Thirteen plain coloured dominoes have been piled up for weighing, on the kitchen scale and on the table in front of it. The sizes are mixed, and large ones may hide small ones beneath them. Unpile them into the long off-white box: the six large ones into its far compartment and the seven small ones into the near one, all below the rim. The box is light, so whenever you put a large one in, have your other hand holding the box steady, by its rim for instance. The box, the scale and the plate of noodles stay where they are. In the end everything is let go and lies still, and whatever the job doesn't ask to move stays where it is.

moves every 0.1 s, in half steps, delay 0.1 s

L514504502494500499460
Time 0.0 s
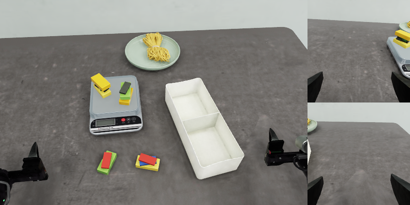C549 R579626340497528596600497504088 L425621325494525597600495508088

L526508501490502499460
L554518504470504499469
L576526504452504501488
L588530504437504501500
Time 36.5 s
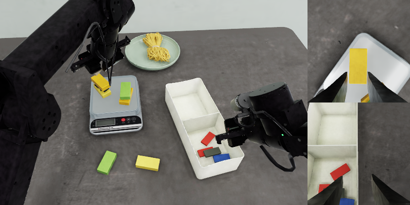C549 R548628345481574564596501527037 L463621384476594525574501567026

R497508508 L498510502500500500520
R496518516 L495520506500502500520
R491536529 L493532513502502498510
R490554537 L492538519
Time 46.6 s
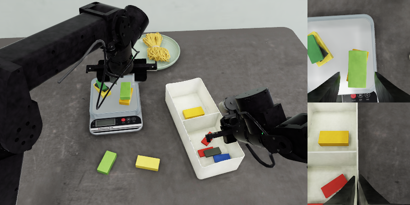C549 R546640353481574564596501527005 L480629379499595532600500504044

L500534514
L501518510
L499514508
L500512504
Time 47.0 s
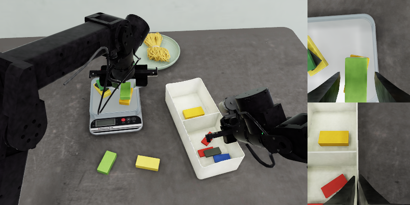C549 R546640353481574564596501527005 L480633381499594533600500503044

L498510502
L500508502
L500506502
L500506502
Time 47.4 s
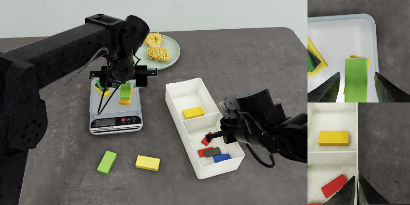C549 R546640353481574564596501527005 L480633381499594533600500503044

L500504502
hold
hold
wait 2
L500502500500500498460
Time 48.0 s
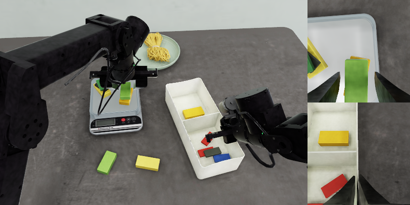C549 R546640353481574564596501527005 L480634381499595533600501503044

L500500500500500498460
L500500498500502500471
L500500498500502500474
L500500498500500500474
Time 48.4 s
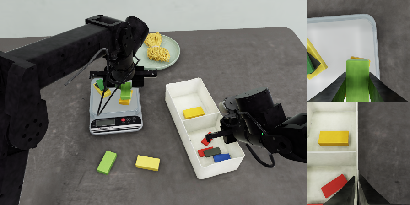C549 R546640353481574564596501527005 L480634381499594533600500503027

L500500498500500500474
L500484498
L502470498
L522460500500510500490
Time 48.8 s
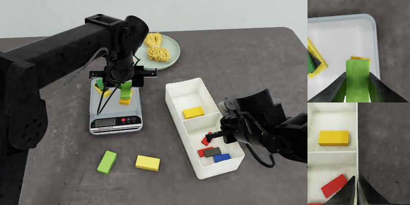C549 R546640353481574564596501527005 L480631381499594533600500503027

L538460498500520502490
L575480494501544508490
L606498489503562512490
L618506489507578513490
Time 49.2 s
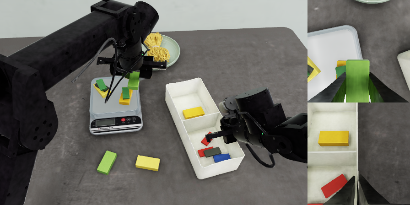C549 R546640353481574564596501527005 L493626382504593535598503479027

L615504492509584513490
L617506497515586508490
L615512494518586504490
L603530499516574500490
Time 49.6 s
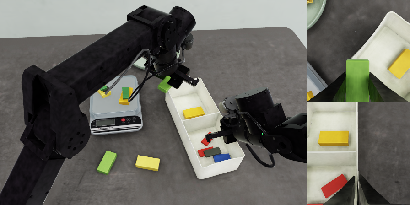C549 R546640353481574564596501527005 L515627381519591536573511432027

L588546502514562498490
L558570500506540503490
L534582500501522506490
L514568502499508506490
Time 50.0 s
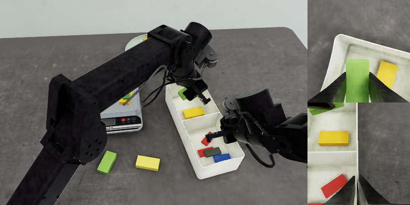C549 R546640353481574564596501527005 L527639380528590533550515415027

L508548503500502504490
L506526505
L504518504
L504510502
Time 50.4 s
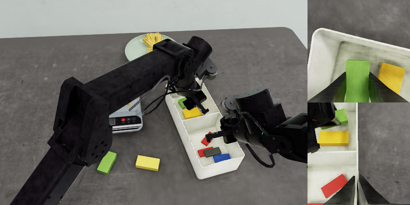C549 R546640353481574564596501527005 L527645381526591532549516414027

L504506502
L504504500
L504504500
L504504502
L502504502
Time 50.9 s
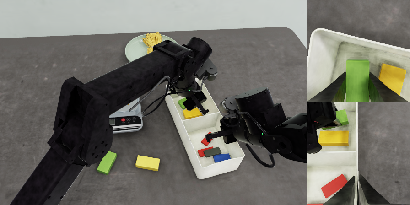C549 R546640353481574564596501527005 L528646381526591532549516415027

hold
hold
hold
L500500500500500500514
L500500500500500500508
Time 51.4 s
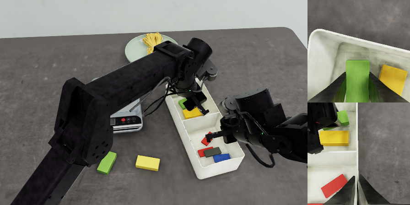C549 R546640353481574564596501527005 L528646381526591532549516415029

L500500500500500500505
hold
hold
hold
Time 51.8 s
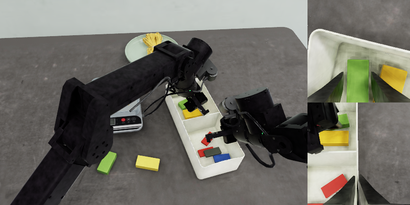C549 R546640353481574564596501527005 L528646381526591532549516415035

L496488496
L493476491
L480442478
L471414467500498500500
L453412453498488498500
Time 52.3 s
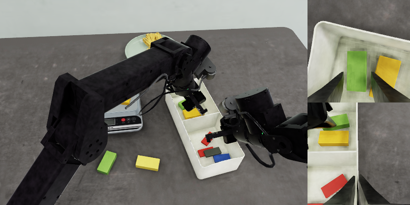C549 R546640353481574564596501527005 L525640378526591532549516414035

L438430439494480497500
L421460429492470497500
L410480424492462495500
L404502423492456495500
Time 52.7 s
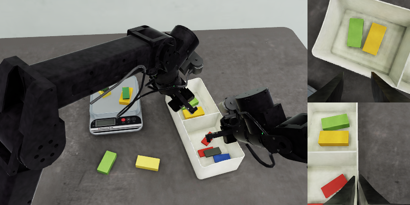C549 R546640353481574564596501527005 L509629362521593531562511423035

L404514423493452493500
L402522425493450491500
L399522427495448491500
L403520429495452491500
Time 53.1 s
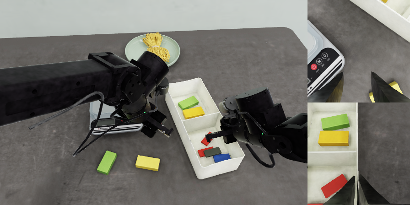C549 R546640353481574564596501527005 L489634345514594530583505444035

L405522429497458492500
L420518441499466492500
L433514450501474494500
L457506471503484494500
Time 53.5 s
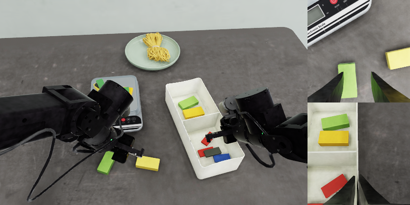C549 R546640353481574564596501527005 L473639332511595530593501463035

L472502483500490496500
L489498495
L496496498
L500494500
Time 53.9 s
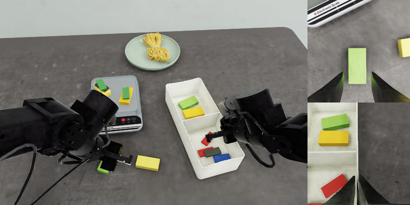C549 R546640353481574564596501527005 L469640329511595530594500467035

L500494500
L500494500
L500494500
hold
hold
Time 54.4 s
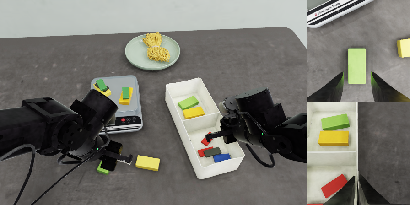C549 R546640353481574564596501527005 L469639330511595531594499467035

hold
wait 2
L500510502500500500510
L501520506500500500510
L505538513502500500505
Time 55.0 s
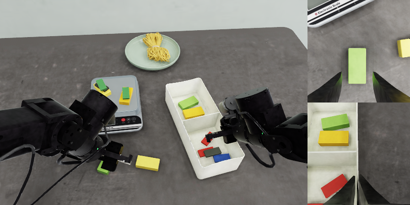C549 R546640353481574564596501527005 L469641330511595530595499468044

L508546519
L506538519
L504526517
L505516511
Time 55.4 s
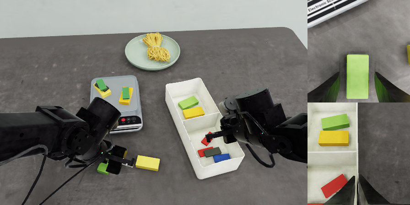C549 R546640353481574564596501527005 L470648332511595531595499468044

L504512504
L502506502
hold
hold
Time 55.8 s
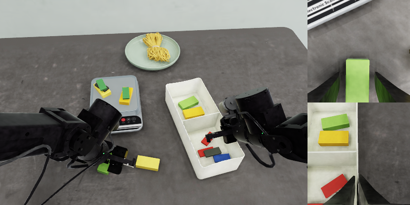C549 R546640353481574564596501527005 L470649333511594531595499468044

hold
L500502500500500500460
L500500500500500500460
L500500500500500500472
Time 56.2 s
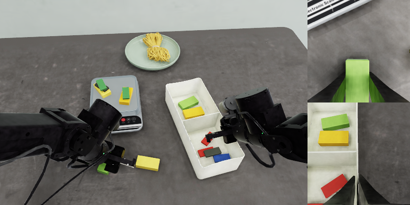C549 R546640353481574564596501527005 L470649333511594531595499468028

L500500500500500500474
L500500500500500500474
L500500500500500500474
L500486500
L502472500
L515456512500506502490
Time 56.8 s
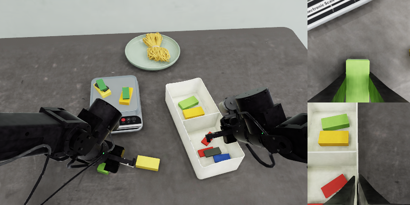C549 R546640353481574564596501527005 L470647333511594531595499468027

L528448521500510504490
L554450542501520506490
L574458558501530508490
L587460570503538508490
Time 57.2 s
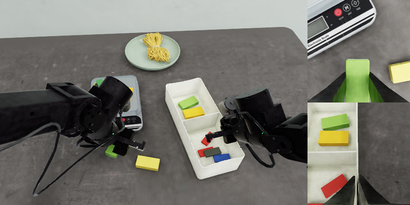C549 R546640353481574564596501527005 L481637343513594532590502457027

L593458570505544511490
L595458571505550511490
L595460571505552511490
L595462571505552509490
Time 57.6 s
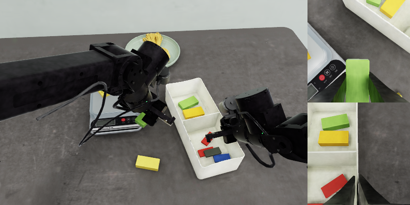C549 R546640353481574564596501527005 L501628359519593532574508433027

L593466570507550509490
L586486562505544507490
L579506555506538505490
L560538537502530500490
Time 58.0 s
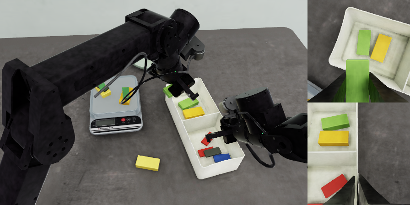C549 R546640353481574564596501527005 L519623375526591533552515416027

L544558525502524500490
L529574515500516502490
L519582510499508506490
L510566505497504506490
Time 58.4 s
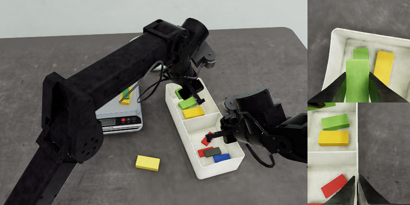C549 R546640353481574564596501527005 L525636379528591530543516411027

L504550502
L502528500
L502516502
L504502502
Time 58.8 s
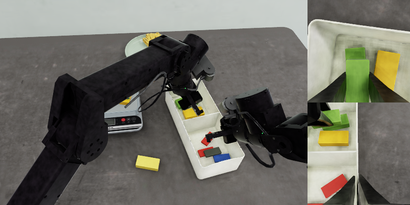C549 R546640353481574564596501527005 L525644378526593528541515410027

L504496502
hold
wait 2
L500498500500498500514
L500500500500498500508
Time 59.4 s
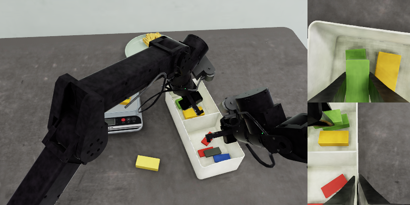C549 R546640353481574564596501527005 L525644379526592528541516410029

L500500500500500500505
hold
hold
hold
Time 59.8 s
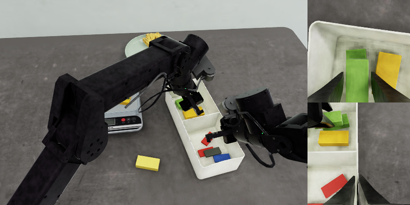C549 R546640353481574564596501527005 L525644379526592529542516410035

L496486496
L491472491
L479444474498502500500
L470426463
L458438441494514499500
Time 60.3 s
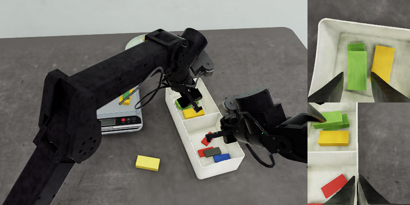C549 R546640353481574564596501527005 L522634375526592529542516410035

L450462422492526499500
L442500401486544498500
L438522389486554498500
L434536386484560498500
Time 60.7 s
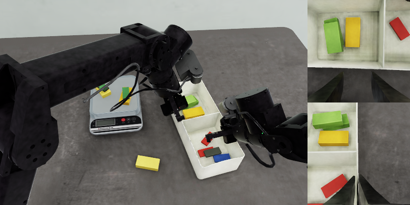C549 R546640353481574564596501527005 L512630359530594516524509403035

L436538384484562498500
L447534398488552499500
L453528410492540497500
L470518440494526497500
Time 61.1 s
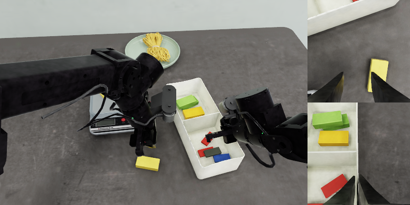C549 R546640353481574564596501527005 L499637338531595496491499400035

L482510462496516498500
L494504481498508498500
L499500490
L503498494
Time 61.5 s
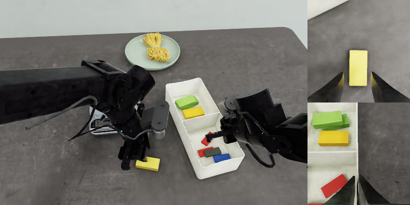C549 R546640353481574564596501527005 L496639332531595493482499402035

L501498492
L501500492
L501500492
L501500494
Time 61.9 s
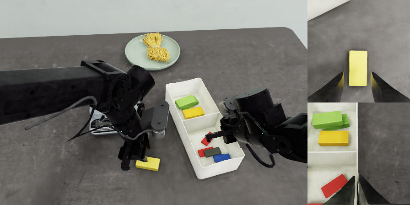C549 R546640353481574564596501527005 L496639332531595492481498402035

hold
hold
hold
hold
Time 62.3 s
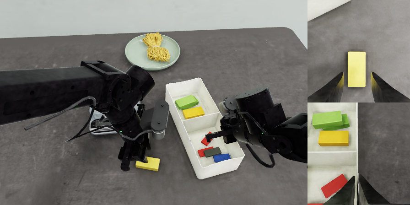C549 R546640353481574564596501527005 L496639331532594492481498402035

L500510500498500500510
L500520500498500500510
L506540503500500500506
L512552503
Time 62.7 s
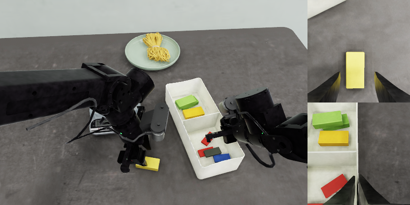C549 R546640353481574564596501527005 L496642331532594491481497402045

L512542503
L512530503
L510518505
L506514503
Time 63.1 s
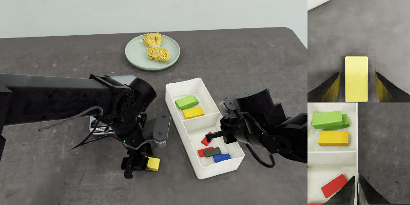C549 R546640353481574564596501527005 L497649331532594491481497402045

L502508504
L500506504
L500504502
L500504502
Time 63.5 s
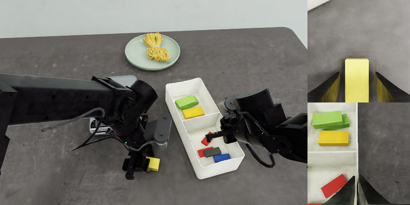C549 R546640353481574564596501527005 L498649331532594491481497402045

L500504502
L498504502
hold
hold
hold
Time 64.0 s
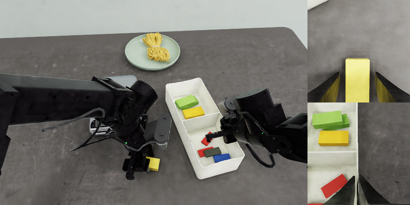C549 R546640353481574564596501527005 L498650331532594492481498402045

L500500500500500500460
L500500500500500500460
L500500500500500500471
L500500500500500500473
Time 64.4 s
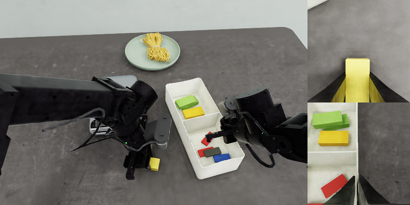C549 R546640353481574564596501527005 L497650331532594492481498402028

L500500500500500500473
L500500500500500500473
L500484500
L502470502
L512444519498490498490
L522428535498482498490
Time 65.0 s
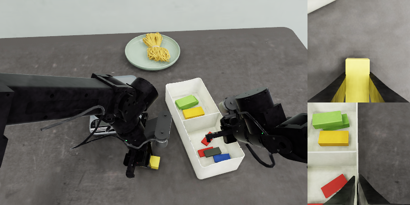C549 R546640353481574564596501527005 L499645333532594492483498401028

L540420559494468495490
L550424578490456495490
L559428587489446493490
L561430591489440493490
